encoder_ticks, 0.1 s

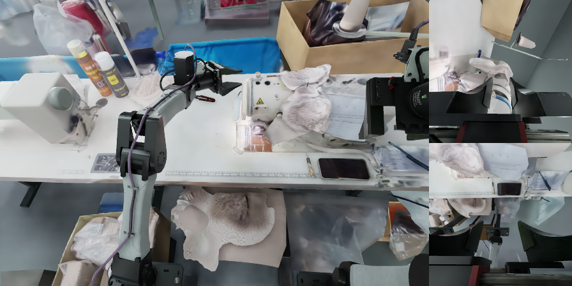R joints -12 86 110 -88 -6 -9, 274 -295 310, 45 2 -89, -2 -100 -3, 87. L joints -8 144 117 9 50 -91, 597 5 182, 49 -85 -19, 32 -3 95, 43. Camera -2 3 700, 54 11 -84, 6 -99 -9
1912,3032,3305,1045,1978,1944,87,1951,3683,3381,2145,2615,1008,43

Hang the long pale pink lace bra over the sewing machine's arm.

1912,3032,3305,1045,1978,1944,87,1983,3544,3174,2289,2614,1028,53
